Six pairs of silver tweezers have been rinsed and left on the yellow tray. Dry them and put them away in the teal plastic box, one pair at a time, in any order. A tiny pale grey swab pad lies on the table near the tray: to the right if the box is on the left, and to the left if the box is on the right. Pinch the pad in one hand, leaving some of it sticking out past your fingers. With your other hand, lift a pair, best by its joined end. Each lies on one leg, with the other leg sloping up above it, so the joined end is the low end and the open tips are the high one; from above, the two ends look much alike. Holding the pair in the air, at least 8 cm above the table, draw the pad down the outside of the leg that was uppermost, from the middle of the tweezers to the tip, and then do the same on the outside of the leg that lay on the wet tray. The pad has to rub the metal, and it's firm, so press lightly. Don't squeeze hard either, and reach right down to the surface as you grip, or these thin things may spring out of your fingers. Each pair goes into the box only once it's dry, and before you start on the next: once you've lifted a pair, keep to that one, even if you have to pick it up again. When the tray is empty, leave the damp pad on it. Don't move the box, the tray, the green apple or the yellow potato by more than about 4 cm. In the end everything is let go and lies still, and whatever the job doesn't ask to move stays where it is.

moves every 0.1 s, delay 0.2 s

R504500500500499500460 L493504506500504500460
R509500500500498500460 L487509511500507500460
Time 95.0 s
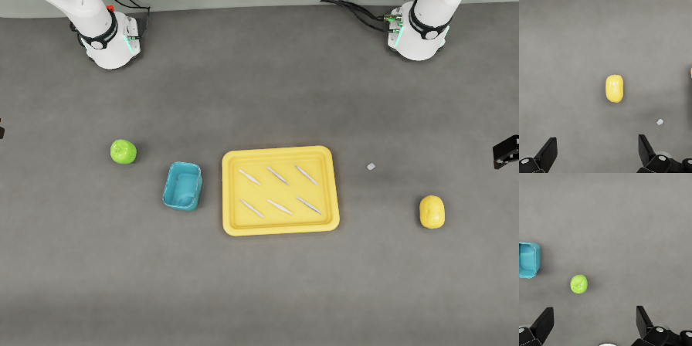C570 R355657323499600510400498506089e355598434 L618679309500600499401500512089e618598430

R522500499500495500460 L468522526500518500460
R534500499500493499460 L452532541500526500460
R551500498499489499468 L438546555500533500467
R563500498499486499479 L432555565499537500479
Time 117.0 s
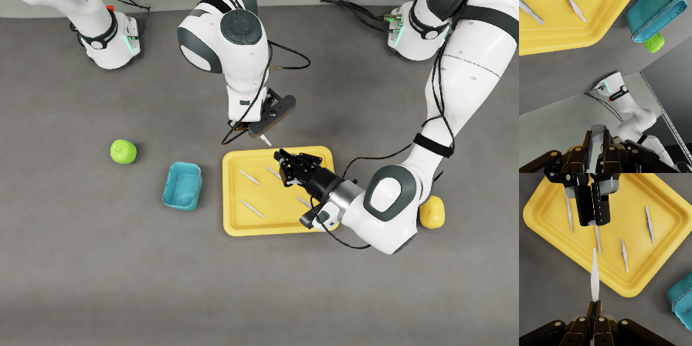C570 R482714354500600500424500435004e388611419 L498715335429526566432449447016e600643382

L504500502467505530490
L503498502475504524490
L502500502469504531490
L501498501476503525490
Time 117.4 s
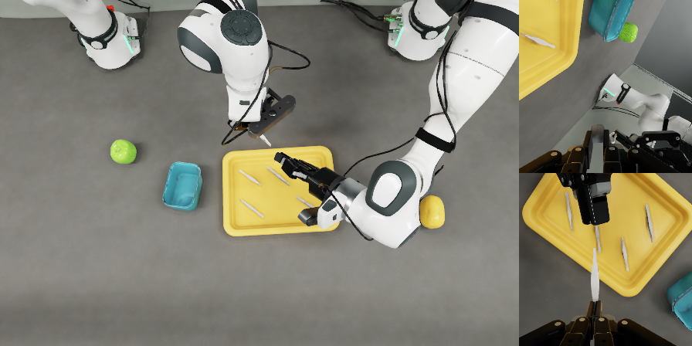C570 R482714354500600500424500435004e388611419 L499718335426527562449418475016e602641383

L501500500471503532490
L500496499478502527490
L499497497472502534490
L497495495479501529490
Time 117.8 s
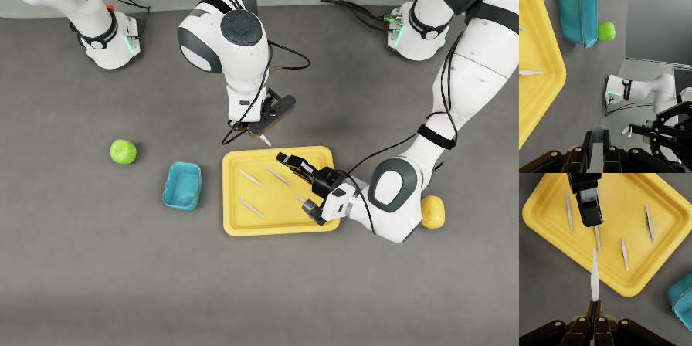C570 R482714354500600500424500435004e388611419 L500722336423525559473404506016e605640382

L495498493473501537490
L494496492481500531490
L493500490474501540490
L494500489467504549490
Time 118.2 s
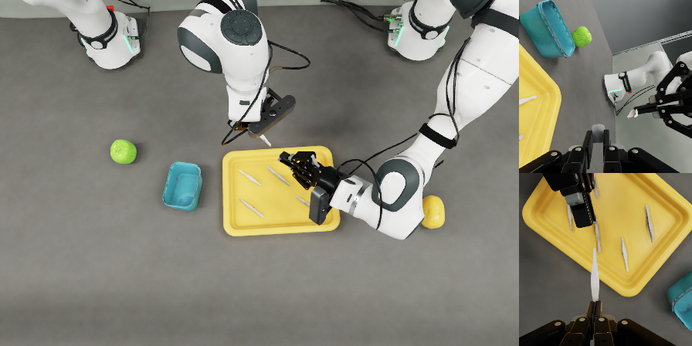C570 R482714354500600500424500435004e388611419 L501725337421520557501406535016e609642381

L494499488459507558490
L495494486456510561490
L497493484455513560490
L499493483463511549490
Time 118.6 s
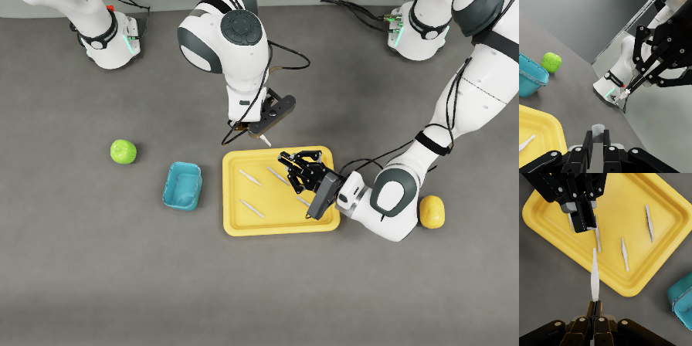C570 R482714354500600500424500435004e388611419 L500727339420507559542436564016e611651377

L499493483472509538490
L494496490484506524490
L488498499492505514490
L480495511498506508490
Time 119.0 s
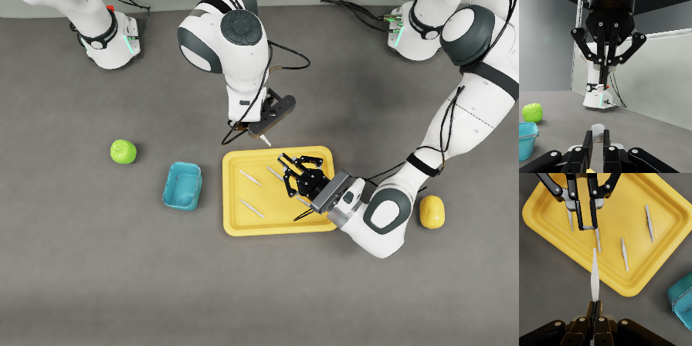C570 R482714354500600500424500435004e388611419 L500727338427496568568490572016e610667374

L475492520500507505490
L475489522501507503490
L477487521501507503490
L483488515501506502490
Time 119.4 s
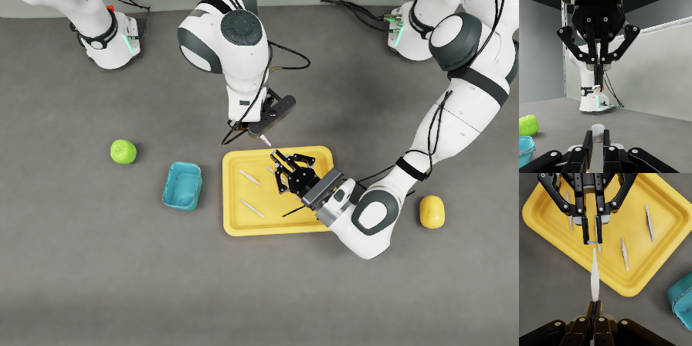C570 R482715354500600500424500435004e388611419 L495727342431495572572498569016e606671374

L487488511501505502490
L493489506502503501490
L496490502502502501490
L500492499
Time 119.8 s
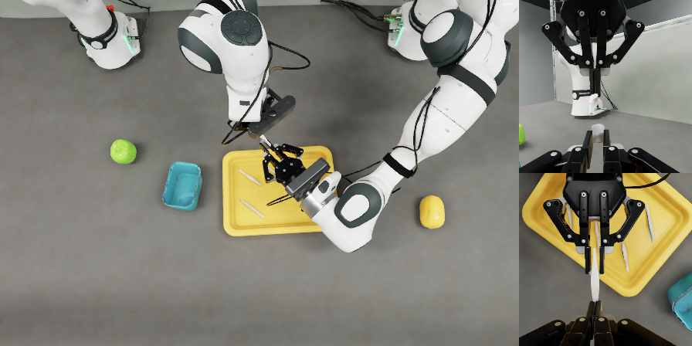C570 R482715354500600500424500435004e388611419 L488725349435494576576500565016e602671375

L501493497
L502493497
L502493497
L502493497
L502493497
L502493497
L501494497
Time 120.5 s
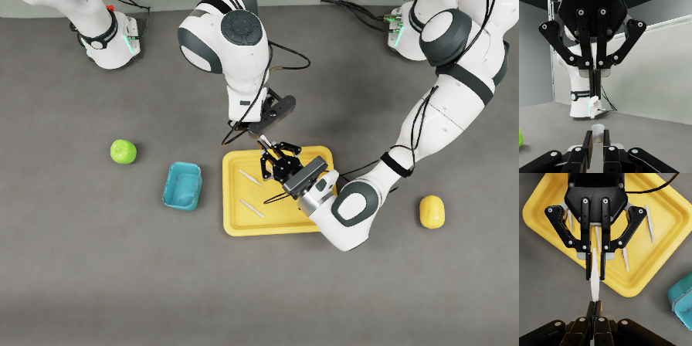C570 R482714354500600500424500435004e388611419 L487724350436494577577500564016e601671375

L500496498
L499498499
hold
hold
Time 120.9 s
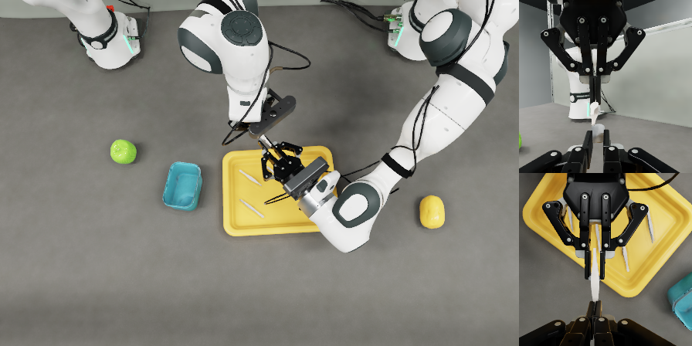C570 R483715354500600500424500435004e389611419 L488723349437494577577499563016e601671375

hold
hold
hold
hold
hold
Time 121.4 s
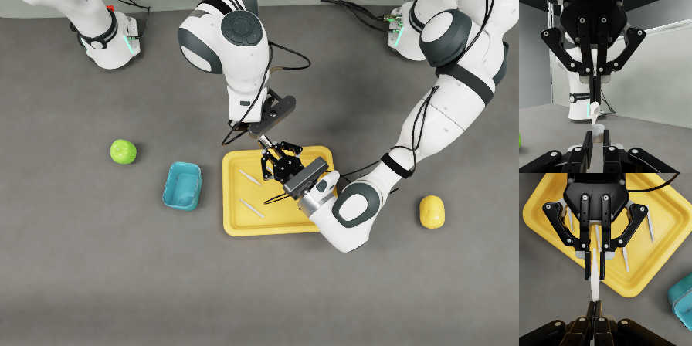C570 R483715354500600500424500435004e389611419 L488723349437493577577499563016e601671375

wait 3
L498493499
L497487499
L497485499
L499486499
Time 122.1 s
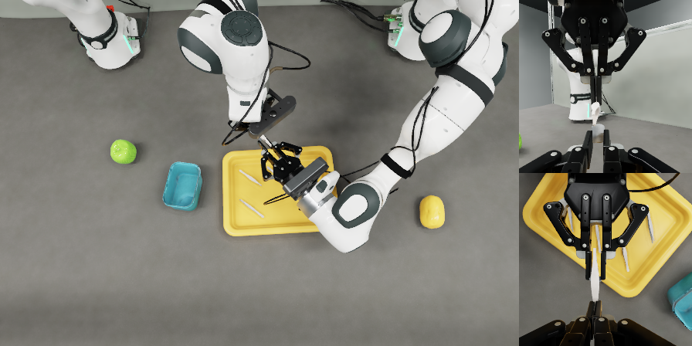C570 R483715354500600500424500435004e389611419 L487722349437493577577499563016e601672375

L501489500
L502491500
L504493499
L505494497
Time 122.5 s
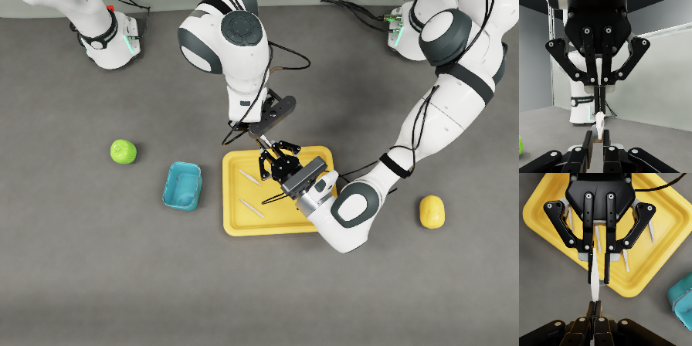C570 R483715354500600500424500435004e389611419 L486720348437492577577500563016e601671375

L508494494500498499490
L510495491
L513495489500497499490
L514495488500497499490
